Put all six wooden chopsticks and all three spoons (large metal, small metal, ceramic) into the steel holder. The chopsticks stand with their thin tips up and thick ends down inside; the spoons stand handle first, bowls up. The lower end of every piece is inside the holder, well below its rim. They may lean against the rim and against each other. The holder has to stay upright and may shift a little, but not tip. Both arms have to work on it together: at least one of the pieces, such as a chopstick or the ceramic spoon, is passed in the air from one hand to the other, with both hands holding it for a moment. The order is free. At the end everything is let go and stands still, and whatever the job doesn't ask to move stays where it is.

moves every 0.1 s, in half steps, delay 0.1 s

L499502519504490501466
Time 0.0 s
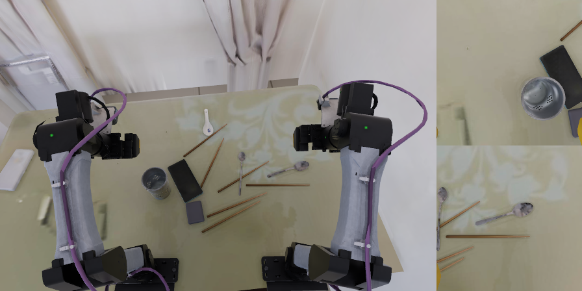C559 R561653346499587549600500502093 L423657342500590544600499503093

L497502537508482501466
L510512561509478499482
L520522580509478499500
L518520568507482498500
L522522568506484500500
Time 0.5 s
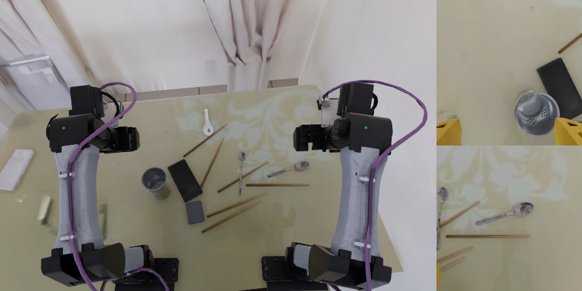C559 R561653346499587549600500502093 L427659349498589545600498509060

L527522565506486500500
L540530572506490500500
L528524557504490499500
L527528555503492499500
L532530557502492501500
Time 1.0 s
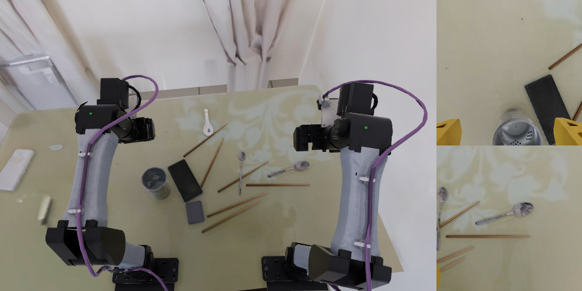C559 R561653346499587549600500502093 L434666360497590544599497513060

L546538566
L536528554502496501500
L534526553504494499500
L535524555504494499500
L547532564
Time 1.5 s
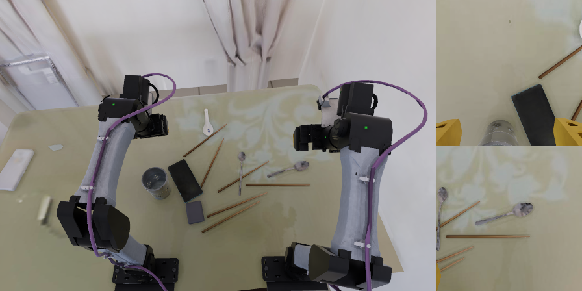C559 R561653346499587549600500502093 L441674368497591541599497514060

L536522554
L535518555506496500500
L537512561508494501500
L549522569508496501500
L557536572506496502500
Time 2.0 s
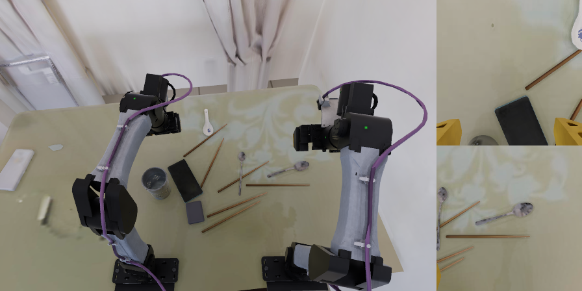C559 R561653346499587549600500502093 L450682376497592538599497513060

L554538569506496502500
L552534568508494503500
L552532568508494503500
L552536566508496503500
L553538564506496502500
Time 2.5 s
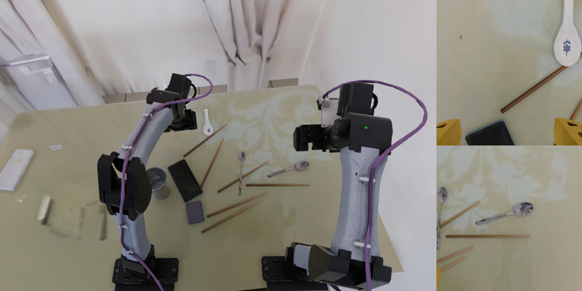C559 R561653346499587549600500502093 L461694386497593536599499513060

L553544560506498502500
L555544560506498502500
L551542557506498502500
L537526545506496502500
L530520541508496503500
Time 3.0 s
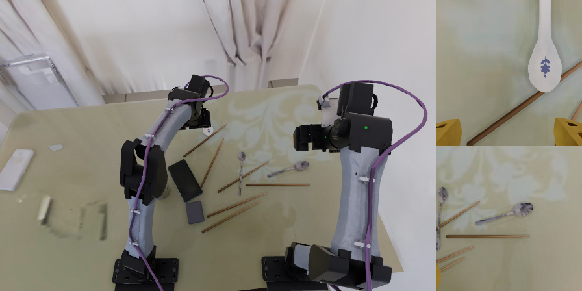C559 R561653346499587549600500502093 L471705395496594535599500511060

L525516537508496503500
L529518538508498503500
L528522534506498502500
L524520528506498502500
L518514526506498502500
